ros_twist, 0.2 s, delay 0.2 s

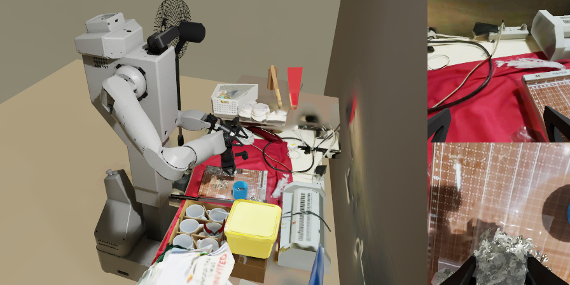R 448 29 107, 19 16 -97, 39 -92 -8, 41. L 449 240 163, 93 -2 -36, 0 -100 4, 89. Camera 917 -1435 1336, -30 77 -56, 93 36 0

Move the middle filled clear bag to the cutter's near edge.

right_twist: {linear: {x: -0.125, y: -0.030, z: -0.020}, angular: {x: 0.04, y: -0.01, z: -0.01}}
right_gripper: {position: 0.000}
left_twist: {linear: {x: 0.000, y: 0.000, z: 0.000}, angular: {x: 0.00, y: 0.00, z: 0.00}}
left_gripper: {position: 0.089}
